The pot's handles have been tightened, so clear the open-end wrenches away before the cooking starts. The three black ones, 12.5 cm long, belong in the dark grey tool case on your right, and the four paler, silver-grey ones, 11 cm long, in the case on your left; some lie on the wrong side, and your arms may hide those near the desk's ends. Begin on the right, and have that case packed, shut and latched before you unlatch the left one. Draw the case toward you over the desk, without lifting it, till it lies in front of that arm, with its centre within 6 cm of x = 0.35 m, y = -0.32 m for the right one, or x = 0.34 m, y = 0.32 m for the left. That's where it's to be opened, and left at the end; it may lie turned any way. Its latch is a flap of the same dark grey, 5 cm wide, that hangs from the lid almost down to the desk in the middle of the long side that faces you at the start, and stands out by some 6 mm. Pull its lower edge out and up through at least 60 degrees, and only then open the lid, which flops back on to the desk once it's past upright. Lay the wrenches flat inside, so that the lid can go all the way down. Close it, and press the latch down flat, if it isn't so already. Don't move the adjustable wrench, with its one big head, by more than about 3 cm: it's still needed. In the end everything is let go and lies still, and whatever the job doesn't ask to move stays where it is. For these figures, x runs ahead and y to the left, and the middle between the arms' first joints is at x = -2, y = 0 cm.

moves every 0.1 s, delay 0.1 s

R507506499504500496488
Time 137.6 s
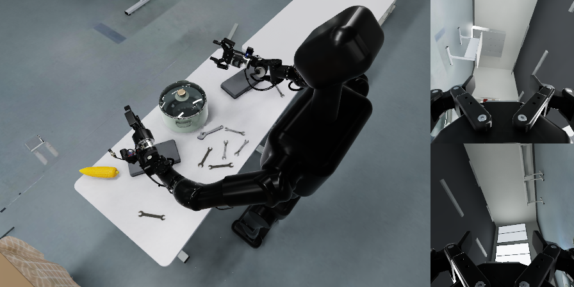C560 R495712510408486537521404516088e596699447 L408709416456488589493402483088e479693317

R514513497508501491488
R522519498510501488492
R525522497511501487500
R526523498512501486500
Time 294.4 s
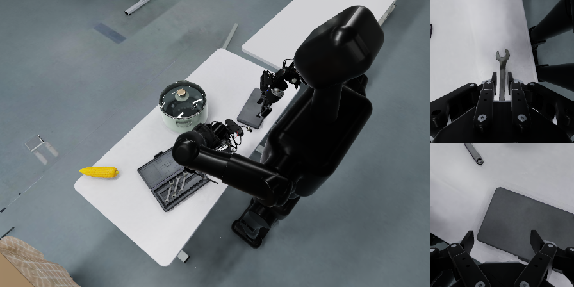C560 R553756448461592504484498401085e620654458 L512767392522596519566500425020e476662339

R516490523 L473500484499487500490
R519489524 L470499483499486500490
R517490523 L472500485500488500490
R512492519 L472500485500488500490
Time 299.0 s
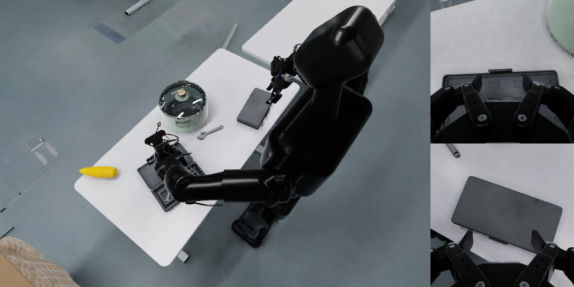C560 R564750462461592506482499402086e634649453 L430766396468582547583500556069e472674318

L494500505502497501500
L497500502
hold
hold
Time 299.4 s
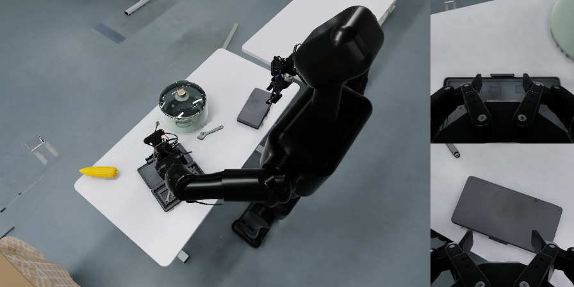C560 R564750462461592506482499402086e634649453 L428766397466581547581500558069e472676320

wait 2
L498506503
L496512505
L497513506
L499508503
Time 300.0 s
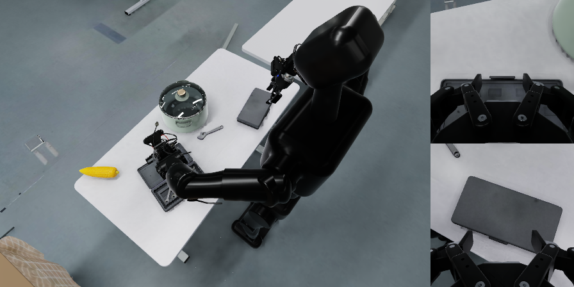C560 R564750462461592506482499402086e634649453 L427768398466581548581500559069e473678322

L499506502
L498507502
L498508503
L499508503
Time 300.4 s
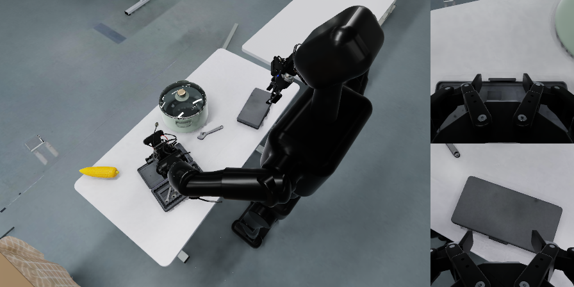C560 R564750462461592506482499402086e634649453 L426771399466581548581500559069e474680324

L499507503
L499507502
L499504501499501500460
L500502500499501500460
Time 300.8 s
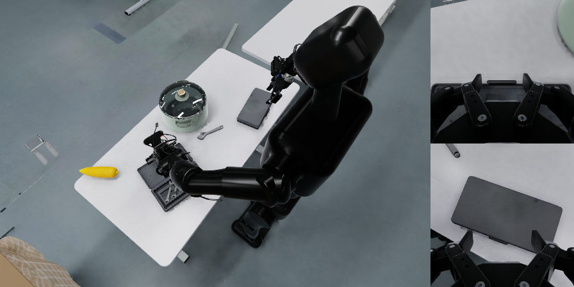C560 R564750462461592506482499402086e634649453 L425773400466581548581500559063e475682327

L500501500499500500460
L500500500500500500460
L501500500500500500460
L501500500500500500460
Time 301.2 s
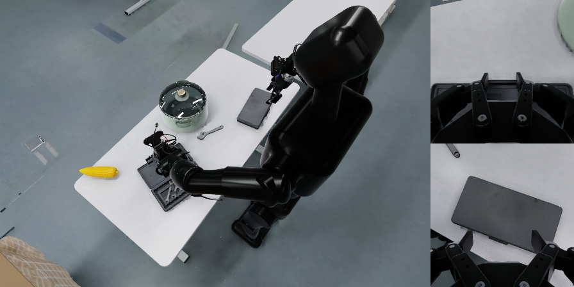C560 R564750462461592506482499402086e634649453 L425774401466581547581500558048e476683327

hold
hold
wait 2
L501487499500500500509
L502474497
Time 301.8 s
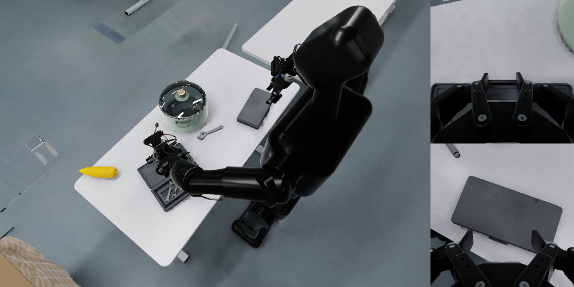C560 R564750462461592506482499402086e634649453 L426773400466582547581500558048e475681326

L503460494500500500500
L505454489
L510454483500500500500
L514457478499500500500
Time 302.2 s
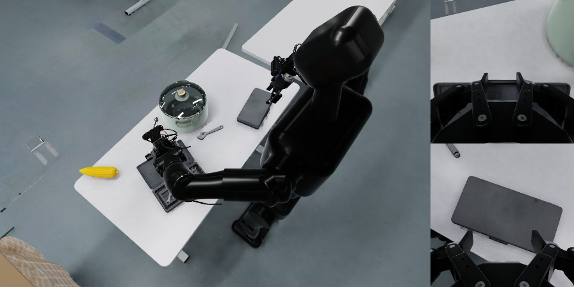C560 R564750462461592506482499402086e634649453 L429759397467582546581500558049e472671317

L518463472
L521468469500500499500
L521478469
L519486470
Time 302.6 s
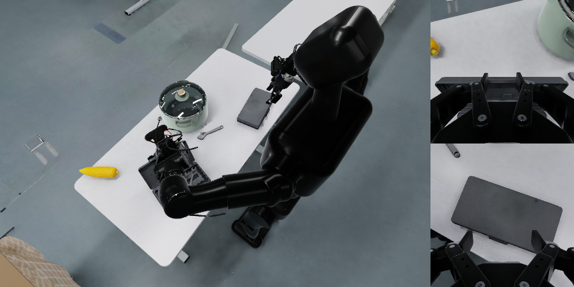C560 R564750462461592506482499402086e634649453 L437745385468583545581500558049e471660303

L517491474
L518496473499500500500
L519500471
L518502473498500499500
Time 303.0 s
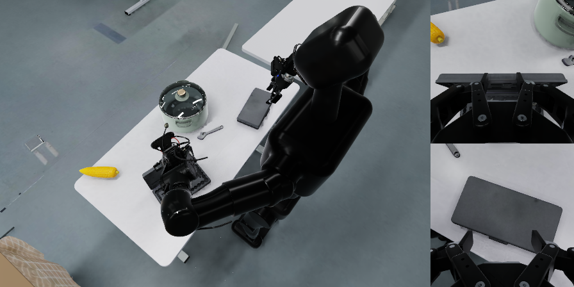C560 R564750462461592506482499402086e634649453 L445741375468583546582500558049e475655291

L519508472
L520512470
L516512475
L515514477497499497500
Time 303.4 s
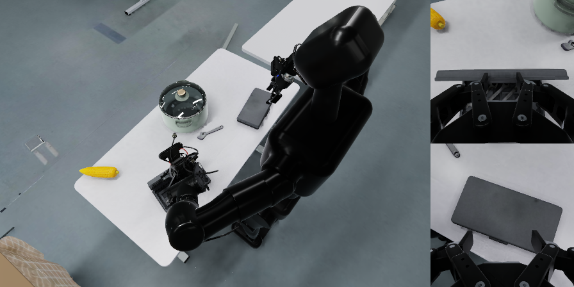C560 R564750462461592506482499402086e634649453 L452743365468584545582500557049e478654284

L517518475496499497500
L512514481497499498500
L511515483496500497500
L512519481495500497500
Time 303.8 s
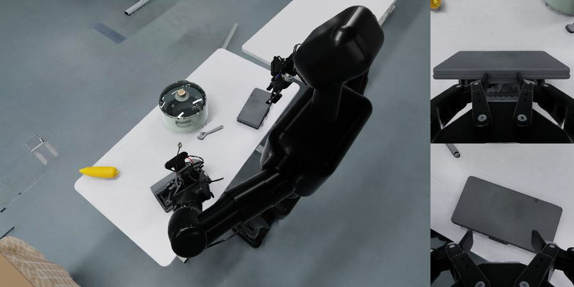C560 R564750462461592506482499402086e634649453 L458749357471587541581500558049e480654281

L510516485496500497500
L509518487496500497500
L511525485495500497500
L509519489497500497500
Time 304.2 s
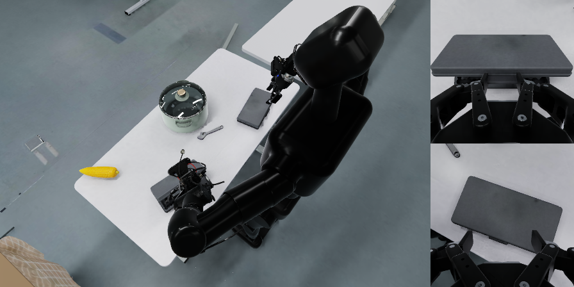C560 R564750462461592506482499402086e634649453 L462757350475590535581500558049e479655281

L506516493497500498500
L506520492497500498500
L506521493497500497500
L504518494498500498500
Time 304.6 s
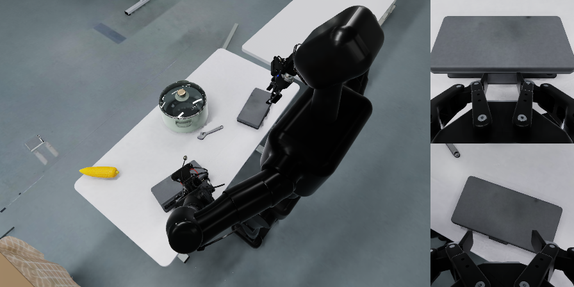C560 R564750462461592506482499402086e634649453 L465765347478592531581500558049e478658283

L503516496498500499500
L503516496498500498500
L502515498
L501513499499500499500
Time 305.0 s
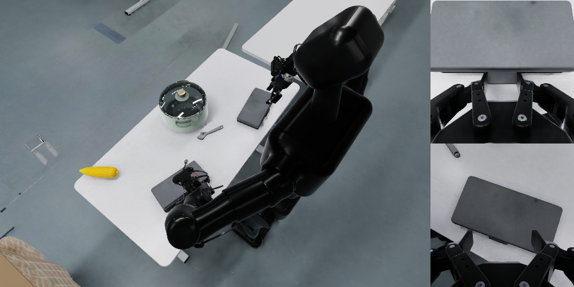C560 R564750462461592506482499402086e634649453 L466771345480594528581500558049e476662286

L501511499
L500506500
L500505500499500500500e497501507
L500507500e497501508
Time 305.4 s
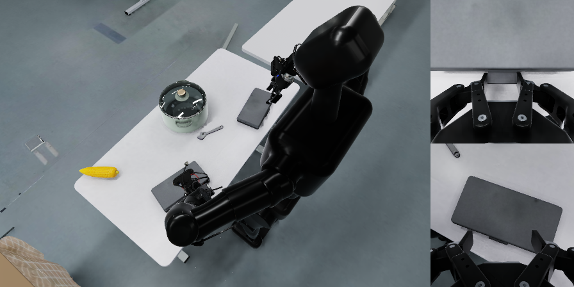C560 R564750462461592506482499402086e634649453 L467775344481594527581500558049e476664288

L500507500
L500507500499500499500
L500506500
L500503500
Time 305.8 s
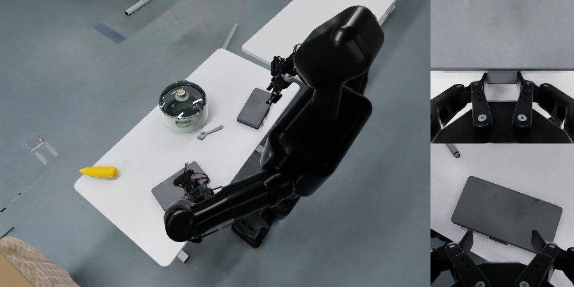C560 R564750462461592506482499402086e634649453 L467778344481595526581500558049e475665290

hold
hold
hold
L500501500500500500514
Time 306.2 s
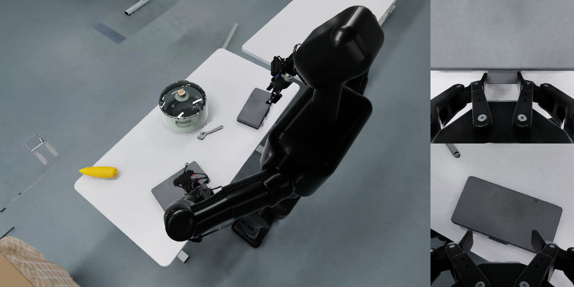C560 R564750462461592506482499402086e634649453 L467778344482595526581500558049e475665290

L500501500500500500511
L500500500500500500507
hold
hold
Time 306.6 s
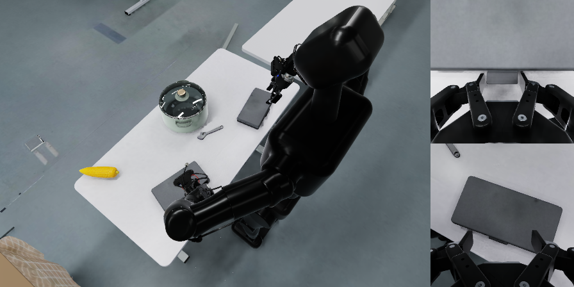C560 R564750462461592506482499402086e634649453 L467778344482595526581500558060e475665290

hold
L501493498497500498500
L503487495494500495500
L501482497494500495500
L500481498493501495500
L499488500496501498468
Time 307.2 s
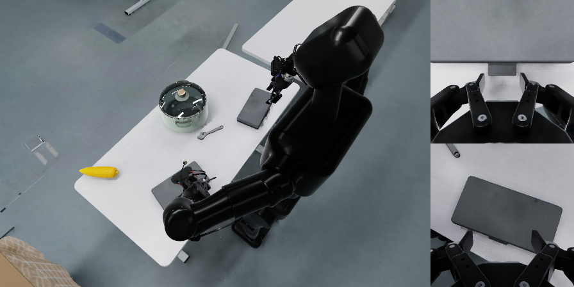C560 R564750462461592506482499402086e634649453 L469774341489598517582499558060e475662290

L497495503500500501468
L499499501501500500479
L499500500500500500495
hold
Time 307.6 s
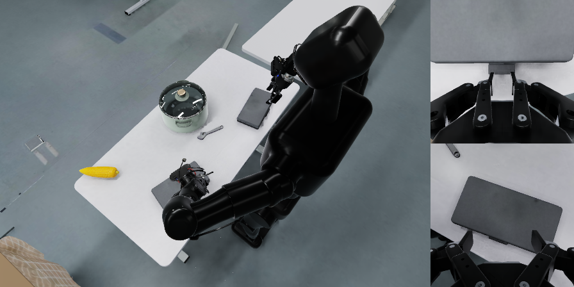C560 R564750462461592506482499402086e634649453 L469772342490598515582499557029e474660291

hold
hold
L500507500
L500514500
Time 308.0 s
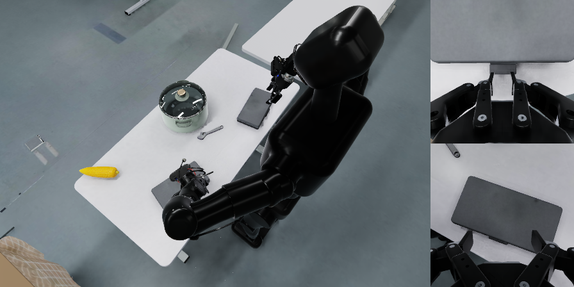C560 R564750462461592506482499402086e634649453 L468773342490598515582500558028e474661291

L501517500
L501518500
L499513502
L497507504
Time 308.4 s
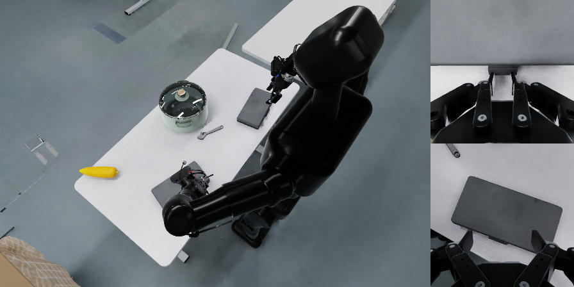C560 R564750462461592506482499402086e634649453 L468779342490598515582500558028e473664294

L495503506
L495501507
L497500506
L498499504
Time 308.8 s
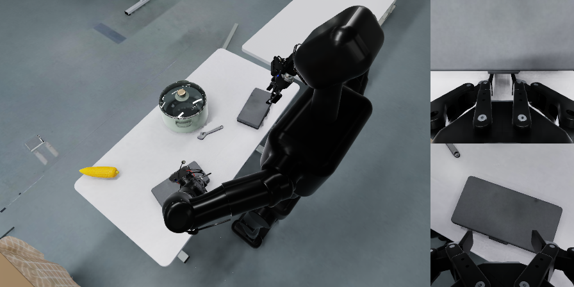C560 R564750462461592506482499402086e634649453 L467780343490598514582500558028e473666295

L504496496
L508493489
L507482488500500500540
L504472491500499500540
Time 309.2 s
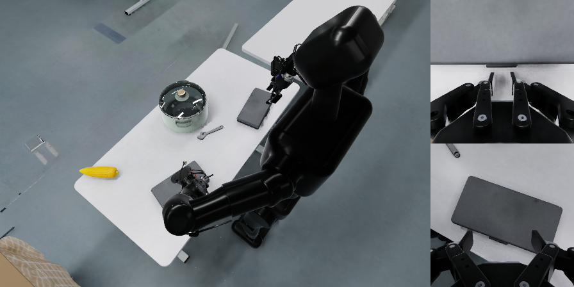C560 R564750462461592506482499402086e634649453 L469778341490598515582499557034e474663293

L492463491501497501540
L483458488502495502527e515469475
L473469486503492504515
L469482484503490504505
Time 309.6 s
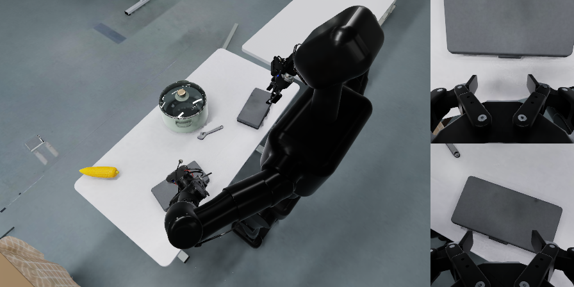C560 R564750462461592506482499402086e634649453 L466764337488598516579499561083e478654284

L471489481502490503500
L470489481502490503500
L469489482502490503500
L470489483502491503500
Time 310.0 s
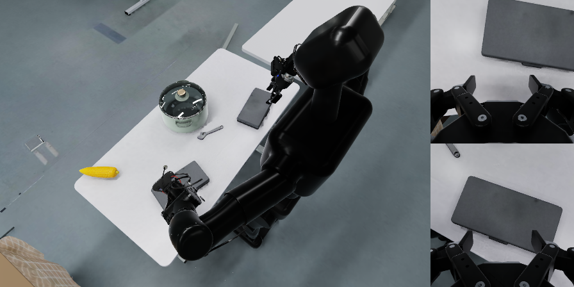C560 R564750462461592506482499402086e634649453 L454759330482597517570500572086e482650278

L473490484502492503500
L475491486502492502500
L479493488502493502500
L483494491501495502500
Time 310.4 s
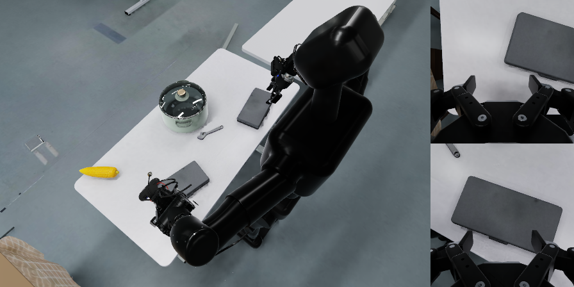C560 R564750462461592506482499402086e634649453 L443755324478596517561500579086e484649275

L488495493501496501500
L490496495501497501500
L491496496
L492497496501498501500
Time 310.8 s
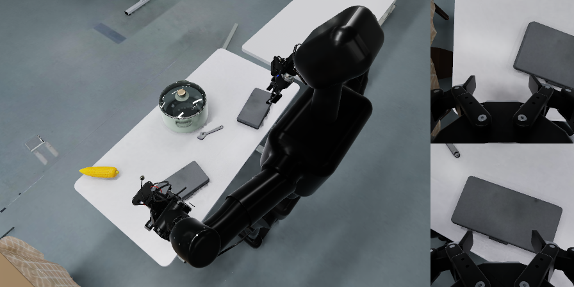C560 R564750462461592506482499402086e634649453 L438754321475595517557500582086e485649274

L492497496
L493497496500498501500
L493497496500497501500
L494498497
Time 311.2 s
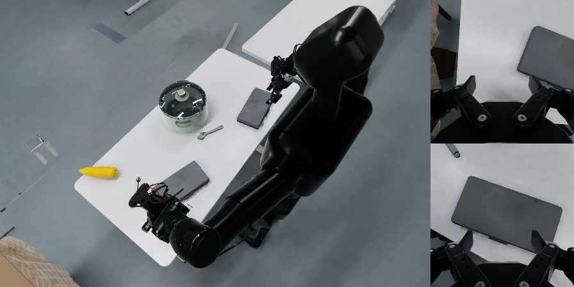C560 R564750462461592506482499402086e634649453 L435753319474595517555500584086e485648274

L496499498
hold
hold
hold
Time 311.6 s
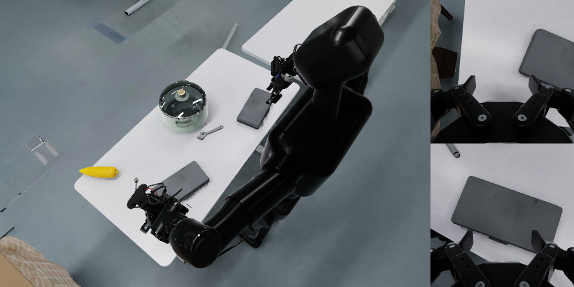C560 R564750462461592506482499402086e634649453 L434752319473595517554500584086e485648274

hold
hold
hold
hold
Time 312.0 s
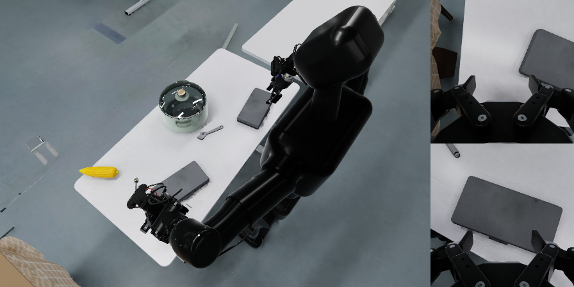C560 R564750462461592506482499402086e634649453 L434752319473595517554500584086e485648274

hold
hold
hold
hold
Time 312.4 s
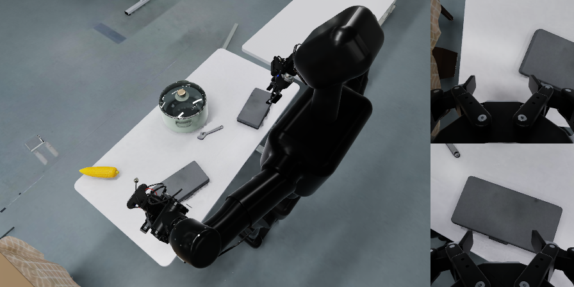C560 R564750462461592506482499402086e634649453 L434752319473595517554500584086e485648274

hold
hold
hold
hold
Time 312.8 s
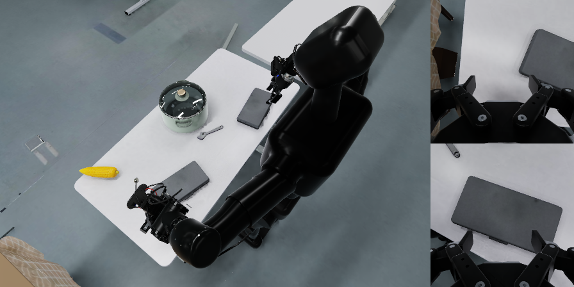C560 R564750462461592506482499402086e634649453 L434752319473595517554500584086e485648274

done
